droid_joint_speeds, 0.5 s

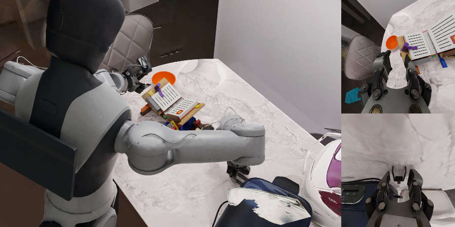R joints 6 -35 -38 -87 -33 -31 56, 370 -410 17, -5 -25 -97, 98 -20 0, 51. L joints 43 -51 -23 -120 75 35 -59, 476 82 220, 85 -18 -49, -41 -81 -41, 33. Camera -613 -669 1398, 60 35 -72, 50 -87 0

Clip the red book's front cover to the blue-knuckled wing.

[0.00, -0.01, 0.00, 0.02, 0.02, 0.00, 0.00, 1.00, 0.00, 0.00, 0.00, 0.00, 0.00, 0.00, 0.00, 0.72]
